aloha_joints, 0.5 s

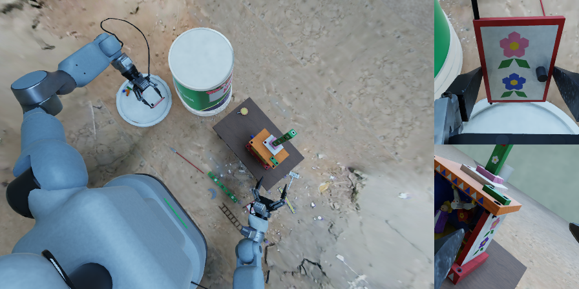R joints -67 40 -20 91 -4 25 33, 443 -158 284, 89 46 -1, 39 -74 55, 100. L joints 58 -29 -8 -46 -27 -35 88, 278 462 175, 3 -74 -67, -98 -14 12, 68. Camera 274 3 1205, 9 11 -99, 77 -64 0
[1.018, -0.509, -0.132, -0.806, -0.463, -0.607, 1.527, 0.67, -1.172, 0.694, -0.354, 1.593, -0.075, 0.441, 0.583, 0.99]

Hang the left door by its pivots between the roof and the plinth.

[1.267, -0.345, -0.073, -1.022, -0.810, -0.326, 1.403, 0.26, -1.127, 0.624, -0.358, 1.573, -0.189, 0.472, 0.542, 1.00]
